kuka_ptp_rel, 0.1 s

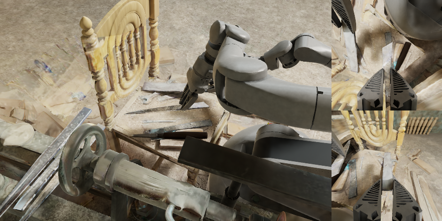R joints -84 -10 8 -137 10 -57 4, 438 -274 77, 72 5 -69, 7 -100 0, 40. L joints -30 2 108 -85 23 27 -78, 505 -83 134, 32 14 -94, -44 90 -2, 23. Camera 316 634 981, 22 -60 -77, -94 -34 0

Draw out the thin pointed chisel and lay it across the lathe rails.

R: GRIP(0.0)
L: PTP_REL {A1 -4.10, A2 0.30, A3 0.80, A4 -2.08, A5 -4.31, A6 3.78, A7 -0.18}
L: GRIP(0.0)
